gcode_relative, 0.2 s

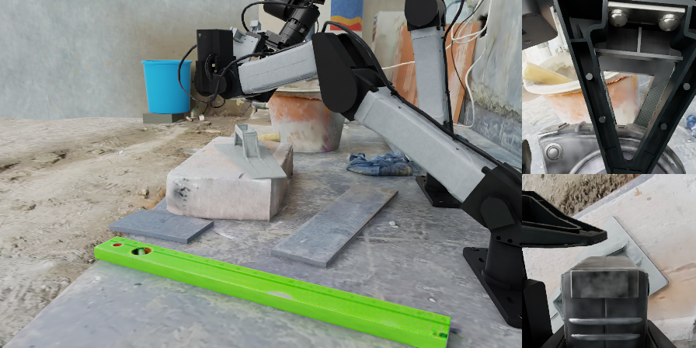R 392 -285 233, 49 31 -81, -29 -82 -49, 37. L 405 -273 235, -43 -90 0, -88 42 -22, 92. Camera 247 797 305, 14 -95 -27, -99 -14 0

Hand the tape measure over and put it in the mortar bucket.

T1 G91 G1 X2.5 Y-2.7 Z4.1 A-0.7 B-0.5 C-0.1 S0.0
T2 G91 G1 X8.2 Y16.0 Z5.2 A-0.3 B-0.6 C0.5 S92.1
